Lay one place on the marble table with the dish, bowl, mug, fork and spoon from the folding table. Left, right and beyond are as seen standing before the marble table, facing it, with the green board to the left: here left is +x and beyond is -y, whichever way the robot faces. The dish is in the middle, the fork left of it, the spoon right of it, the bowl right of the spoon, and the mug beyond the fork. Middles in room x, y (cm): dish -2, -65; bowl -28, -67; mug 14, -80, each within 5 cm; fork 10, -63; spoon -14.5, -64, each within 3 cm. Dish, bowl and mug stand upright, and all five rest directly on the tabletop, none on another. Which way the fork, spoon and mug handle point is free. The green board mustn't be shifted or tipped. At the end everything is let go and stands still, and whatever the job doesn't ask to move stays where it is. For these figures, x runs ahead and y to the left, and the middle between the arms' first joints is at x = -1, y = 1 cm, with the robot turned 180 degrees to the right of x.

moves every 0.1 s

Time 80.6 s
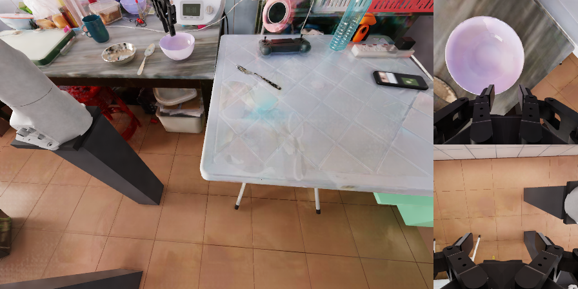C557 R446541209495600502401495512085e332453220 L457581427503600502561500421034e392448357

L548508495498522504500
L548509494499522503500
L548510494499522503500
L548510493499522503500
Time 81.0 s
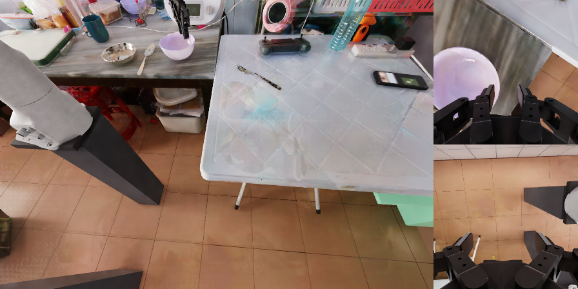C557 R446541209495600502401495512085e332453220 L471582423503600502541501409034e399450358

L549510492498522503500
L549511492498522503500
L549511491498522504500
L549512491499522504500
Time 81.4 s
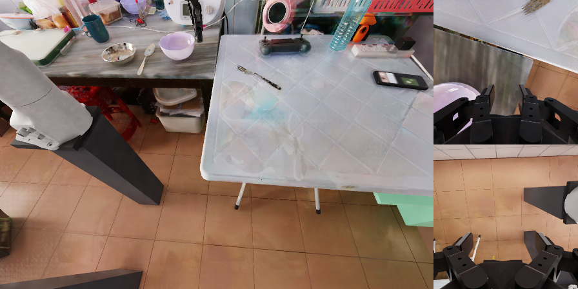C557 R446541209495600502401495512085e332453220 L484583418503600501519501402034e406453359

L549513491499522504500
L549513490499523503500
L548514490499523503500
L548514490499523503500
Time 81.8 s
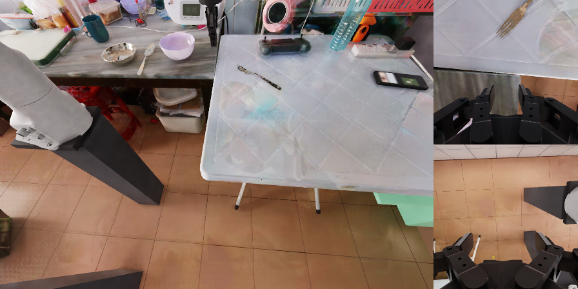C557 R446541209495600502401495512085e332453220 L496584413503600501499501400034e412456360

L548515490499522504500
L548515490500522504500
L548516490500522504500
L548516489501523504500
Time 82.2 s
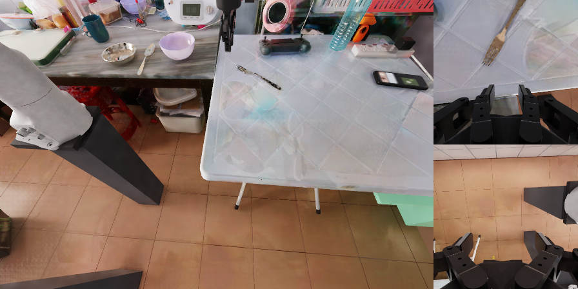C557 R446541209495600502401495512085e332453220 L510586407503600500476500403034e419460361

L547517489501523504500
L547517489501523504500
L547517490501523504500
L546518490501522504500
